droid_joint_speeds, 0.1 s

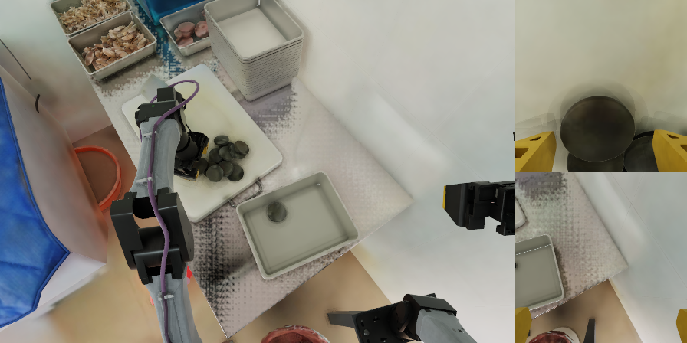R joints -21 58 98 -90 -5 -11, 176 -279 357, 63 -14 -76, -15 -99 5, 93. L joints -5 140 126 -71 10 -66, 488 160 48, 6 -17 -98, 87 -48 14, 60. Camera 93 85 750, 43 -10 -90, -22 -97 0

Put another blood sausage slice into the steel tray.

[0.00, 0.00, 0.00, 0.00, 0.00, 0.00, 0.00, 0.00, -0.01, -0.01, -0.01, 0.00, 0.00, 0.34]
